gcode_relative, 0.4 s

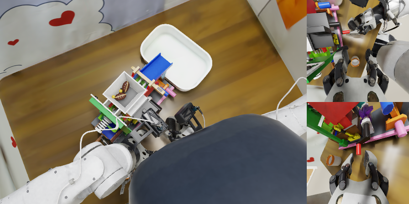R 279 -62 71, 69 58 -43, 36 -79 -50, 32. L 233 12 191, 6 -49 -87, -95 -31 10, 48. Camera 179 25 1030, 20 -9 -98, -42 -91 0

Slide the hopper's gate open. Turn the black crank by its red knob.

T1 G91 G1 X0.0 Y0.0 Z0.0 A0.0 B0.0 C0.0 S32.2
T2 G91 G1 X41.1 Y-18.8 Z42.2 A4.5 B-1.3 C14.3 S41.0
